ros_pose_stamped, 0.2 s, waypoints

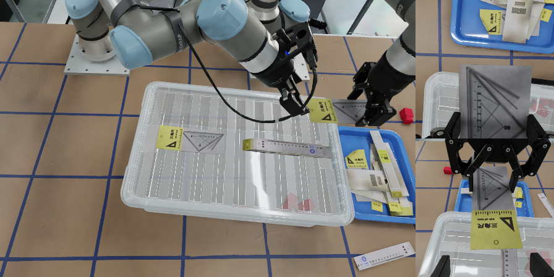R 479 266 342, 0 71 -70, 100 1 0, 87. L 490 415 306, -4 1 -100, 100 -1 -4, 73. Camera 870 7 830, -49 6 -87, 2 100 6
right_pose: {position: {x: 0.4785, y: 0.2665, z: 0.3417}, orientation: {x: -0.650, y: -0.655, z: -0.272, w: 0.273}}
right_gripper: {position: 0.0872}
left_pose: {position: {x: 0.4904, y: 0.4151, z: 0.3058}, orientation: {x: -0.709, y: -0.705, z: 0.007, w: 0.018}}
left_gripper: {position: 0.0733}

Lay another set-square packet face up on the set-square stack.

right_pose: {position: {x: 0.4789, y: 0.2652, z: 0.3417}, orientation: {x: -0.650, y: -0.655, z: -0.272, w: 0.273}}
right_gripper: {position: 0.0876}
left_pose: {position: {x: 0.4786, y: 0.3954, z: 0.3070}, orientation: {x: -0.707, y: -0.707, z: 0.007, w: 0.017}}
left_gripper: {position: 0.0620}
